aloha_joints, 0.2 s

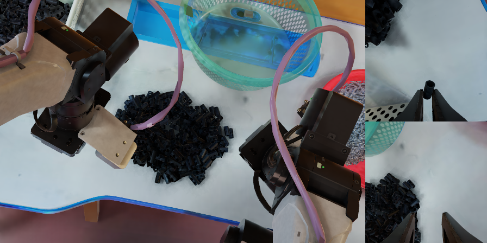R joints -38 38 22 -45 -10 24, 160 -318 92, 48 -16 -86, -77 -54 -33, 25. L joints -49 116 82 -54 -4 82, 258 -50 60, 8 1 -100, -75 66 -5, 8. Camera -40 -31 759, 36 -24 -90, -26 -95 15
[-0.864, 2.016, 1.429, -0.943, -0.074, 1.432, 0.09, -0.664, 0.664, 0.390, -0.794, -0.173, 0.415, 0.28]

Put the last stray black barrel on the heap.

[-0.886, 2.065, 1.545, -0.998, -0.029, 1.224, 0.05, -1.202, 0.767, 0.427, -0.946, -0.597, -0.260, 0.29]
